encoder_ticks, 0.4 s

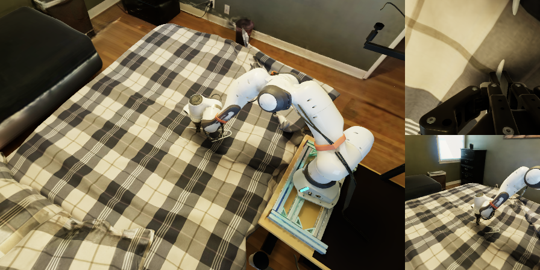R joints -14 62 16 -88 -39 147 -11, 681 -7 21, 5 -12 -99, -60 79 -12, 10. Camera 228 586 1203, 29 -41 -86, -81 -58 0
1889,2754,2230,1049,1599,3719,1920,10

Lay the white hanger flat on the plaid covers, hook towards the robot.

1877,2744,2252,1015,1559,3709,1782,11
